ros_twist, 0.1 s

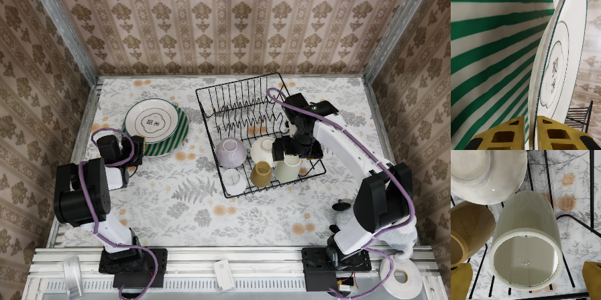R 283 -186 151, 6 3 -100, 7 -100 -2, 85. L 393 320 70, 84 -24 -48, 46 -14 88, 4. Camera -164 24 992, 49 0 -87, 0 -100 0

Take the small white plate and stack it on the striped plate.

right_twist: {linear: {x: -0.003, y: 0.001, z: -0.071}, angular: {x: -0.10, y: 0.24, z: 0.01}}
right_gripper: {position: 0.085}
left_twist: {linear: {x: -0.017, y: -0.001, z: -0.062}, angular: {x: -0.03, y: 0.13, z: -0.02}}
left_gripper: {position: 0.000}
